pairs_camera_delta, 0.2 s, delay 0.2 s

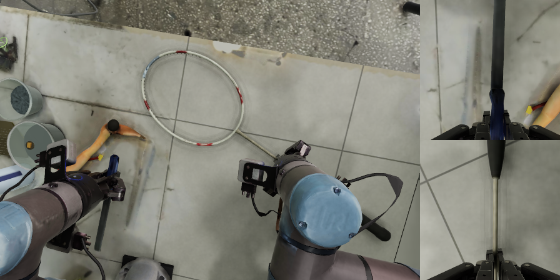R 162 50 611, 8 -12 99, -57 81 14, 7. L -224 82 592, 8 -12 99, -97 -24 5, 19. Camera 642, -9 12 -99

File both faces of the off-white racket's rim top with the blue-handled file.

R: position x=+1 y=+0 z=+5 rotation rx=-0.1 ry=+0.1 rz=-0.4 grip=-7 | L: grip=-18
